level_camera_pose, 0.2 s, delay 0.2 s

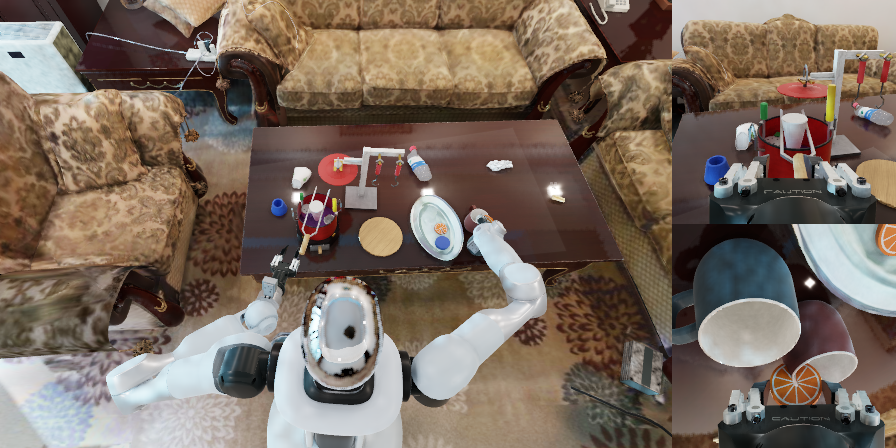R 660 1305 739, 38 68 63, -71 -22 67, 57. L -146 1146 533, 23 31 92, 97 0 -24, 39. Camera 1405, 1 87 48, 100 -1 0
R665826435538568563429478567057 L463786383523531592597500476039

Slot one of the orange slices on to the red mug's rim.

R665829434538568562429478567016
